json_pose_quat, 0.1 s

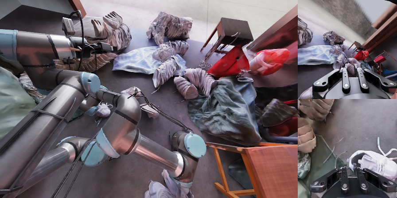R 386 545 130, 24 27 -93, -33 -88 -34, 25. L 482 142 623, 48 -74 -47, -48 -67 57, 27. Camera 84 2 953, 35 -6 -93, -7 -100 3
{"right": {"position": [0.386, 0.545, 0.130], "rotation": [0.160, -0.965, 0.187, -0.091], "gripper": 0.025}, "left": {"position": [0.482, 0.142, 0.623], "rotation": [0.387, 0.847, -0.126, 0.342], "gripper": 0.027}}

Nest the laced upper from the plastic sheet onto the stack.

{"right": {"position": [0.385, 0.545, 0.127]}, "left": {"rotation": [0.387, 0.847, -0.125, 0.342]}}
